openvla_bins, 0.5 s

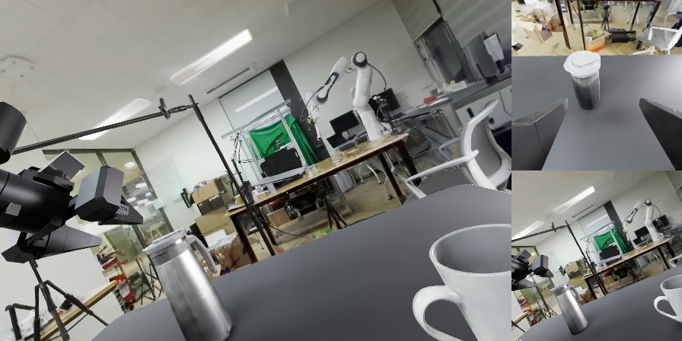R -216 91 365, 46 45 77, 86 -44 -26, 86. Camera 278, -44 -90 0

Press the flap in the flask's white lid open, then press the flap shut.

125 147 195 130 114 127 255
